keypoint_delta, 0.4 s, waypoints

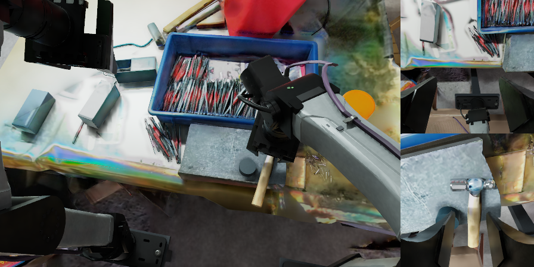R 106 590 232, 10 97 23, 93 0 -36, 42. L -227 377 328, 10 87 49, 98 0 -19, 87. Camera 693, -7 90 44, 100 8 0

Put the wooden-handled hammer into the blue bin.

R501506499505500496496500499
